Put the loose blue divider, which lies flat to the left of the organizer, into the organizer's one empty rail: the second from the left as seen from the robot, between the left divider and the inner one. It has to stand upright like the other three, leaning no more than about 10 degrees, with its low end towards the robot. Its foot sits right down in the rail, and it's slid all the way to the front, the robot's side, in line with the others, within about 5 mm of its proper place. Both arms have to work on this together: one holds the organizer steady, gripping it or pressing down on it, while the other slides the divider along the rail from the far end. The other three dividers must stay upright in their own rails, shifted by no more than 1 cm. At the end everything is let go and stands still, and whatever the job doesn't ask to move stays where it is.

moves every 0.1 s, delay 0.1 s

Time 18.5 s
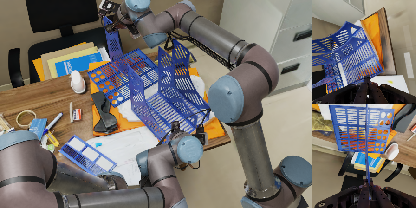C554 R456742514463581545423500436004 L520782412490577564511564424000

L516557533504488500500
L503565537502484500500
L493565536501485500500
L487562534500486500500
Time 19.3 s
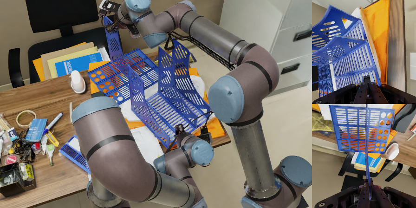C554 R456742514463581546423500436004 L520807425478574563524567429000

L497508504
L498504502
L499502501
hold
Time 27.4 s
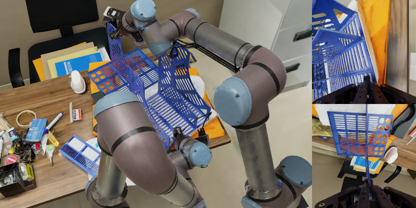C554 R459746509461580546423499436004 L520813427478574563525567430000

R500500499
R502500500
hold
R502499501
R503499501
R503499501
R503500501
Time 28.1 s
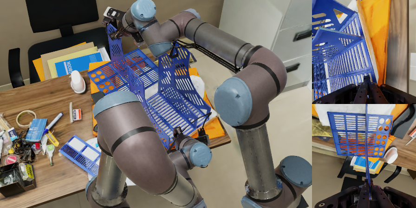C554 R459746508461580546423499436004 L520813427478574563525567430000

R502500500
R500500499
R499499498
R499499498
R499499497
R500499497
R500499498
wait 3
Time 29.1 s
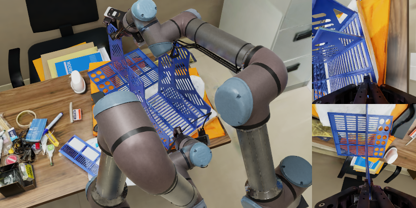C554 R460746508461580546423499436004 L520813427478574563525567430000

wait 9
R502502498
R503503496
R506504492499500499497
R509505489
R513505483499500498497
R516505479
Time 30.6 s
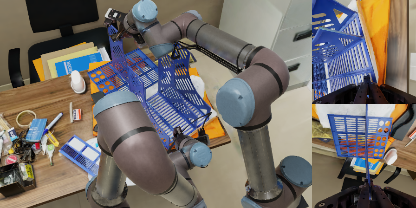C554 R461747506462581545423499436004 L520813427478574563525567430000

R520504474
R523503470
R522502472
R521501475
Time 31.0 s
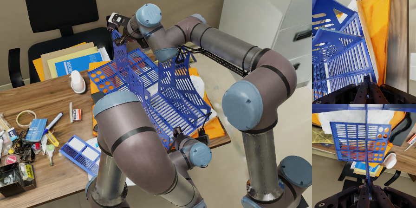C554 R466748500463581545423500436004 L520813427478574563525567430000

R515501482
R510501488
R505501494
R503501497
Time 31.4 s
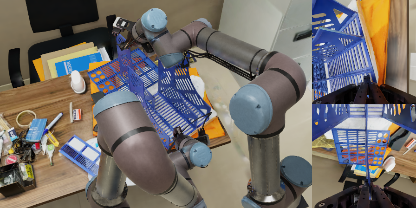C554 R469748495463581545423500436004 L520813427478574563525567430000

R501501499
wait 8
R504500495
R507501491
R514501483499501500497
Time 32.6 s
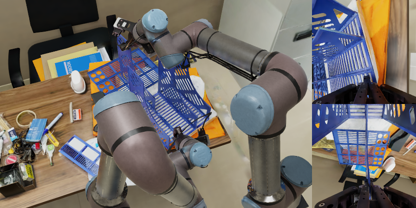C554 R470748495463581545423500436004 L520813427478574563525567430000

R519501476
R524501469
R528501465
R530501462
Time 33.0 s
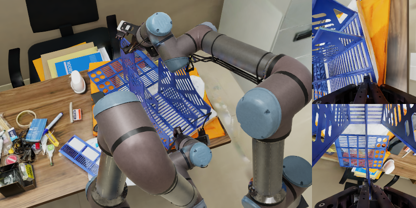C554 R475748489463582545422500437004 L520813427478574563525567430000

R531501461
R532501460
R532501459
R532500459
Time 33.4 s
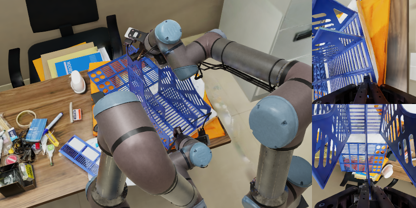C554 R483748480463582545422499437004 L520813427478574563525567430000

R532500459
R532500459
R532500459
R529500463
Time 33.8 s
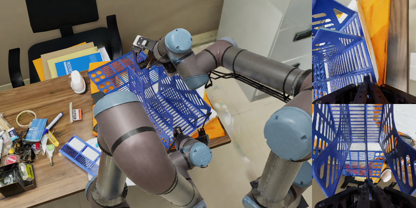C554 R490749470463582545422499437004 L520813427478574563525567430000

R526500466
R521500473
R517500478
R513500484
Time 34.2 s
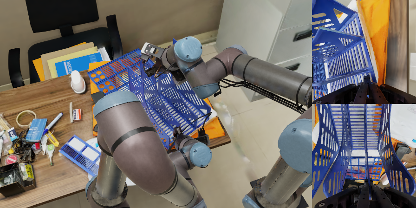C554 R496749462463582545422499437004 L520813427478574563525567430000

R510500488
R506499492
R504499495
R502499497
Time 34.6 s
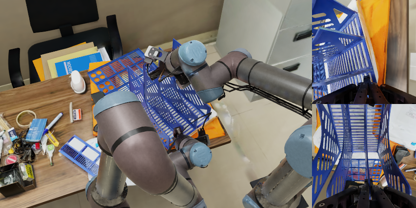C554 R499749460463582545422499437004 L520813427478574563525567430000

R501499498
hold
hold
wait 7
R500501501500500500532
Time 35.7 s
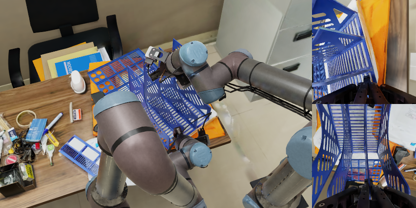C554 R499748459463582545422499437004 L520813427478574563525567430000

R500501501500500500532
R500500501500500500532
R500500501500500500532
R500500500500500500521
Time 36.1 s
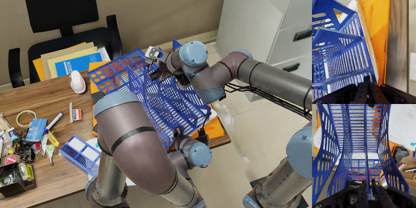C554 R499748459463582545422499437030 L520813427478574563525567430000

R500500500500500500505
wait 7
R501498499 L500499498
R502495498 L500496497
R506487493 L501488493
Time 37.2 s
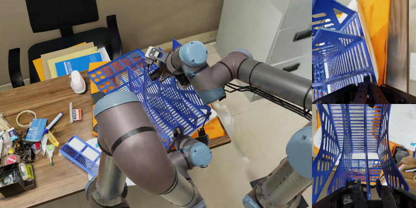C554 R499748459463582545422499437036 L519813427477574563525567430000

R509479489 L503481490
R513471485 L504473488
R515466482 L505468486
R516464481 L506466486
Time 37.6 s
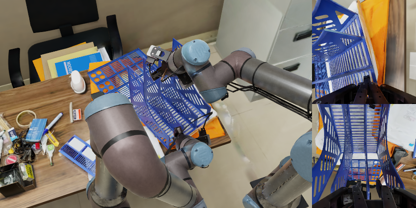C554 R501744457463582545422499437036 L520809424477575563525567430000

R516464480 L506465485
R513470483 L505471488
R511476487 L504476490
R507484491 L502484494
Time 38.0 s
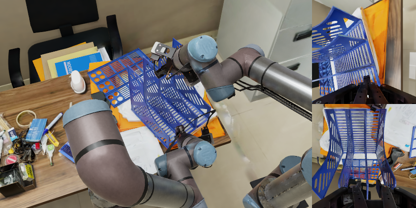C554 R505736452463582545422499437036 L521801421477575563525567430000

R504490494 L501490496
R502494497 L501495498
R501496498 L501497499
R501497499 L501498499
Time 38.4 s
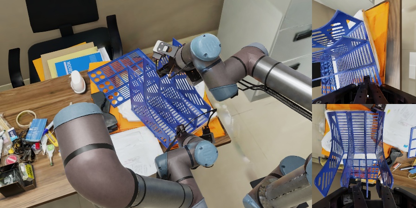C554 R506734451463582545422499437036 L521799420477575563525567430000

R500498499
hold
hold
hold
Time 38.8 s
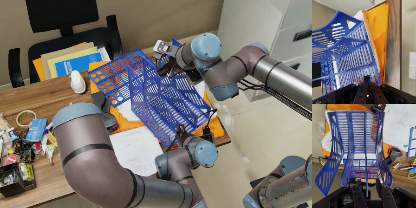C554 R506733451463582545422499437036 L522799420477574563525567430000

hold
hold
hold
hold
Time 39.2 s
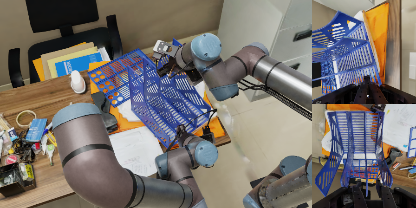C554 R506733451463582545422499437036 L522799420477574563525567430000

hold
hold
hold
hold
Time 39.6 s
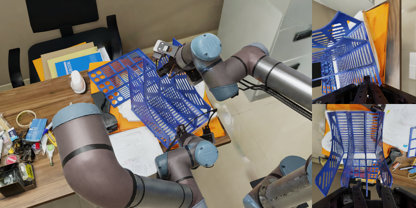C554 R506733451463582545422499437036 L522799420477574563525567430000

hold
hold
hold
hold
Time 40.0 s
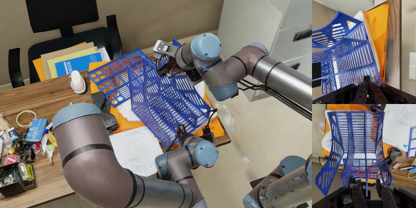C554 R506733451463582545422499437036 L522799420477574563525567430000

done
